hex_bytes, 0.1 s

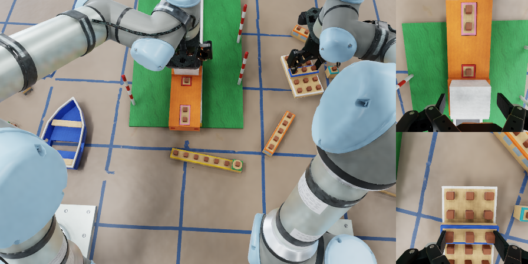R 355 807 565, 0 100 0, 98 0 19, 77. L -26 735 535, 0 99 15, -100 0 3, 87. Camera 900, 1 92 39, 100 -1 0

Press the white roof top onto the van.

7E18327E2800800800913800800800800800800001
